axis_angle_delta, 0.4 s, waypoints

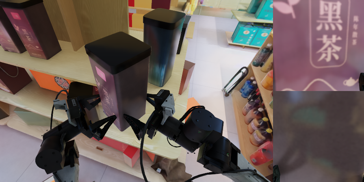R 160 21 444, 59 80 8, 80 -59 1, 98. L 169 122 433, 46 -84 27, -88 -48 2, 98. Camera -121 29 794, 70 -1 -71, -1 -100 0

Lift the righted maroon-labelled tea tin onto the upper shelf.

right position: 3.8 6.4 1.2; rotation: -0.37 0.23 0.90 11.7
left position: 0.1 0.5 5.8; rotation: 0.46 -0.89 0.05 9.0
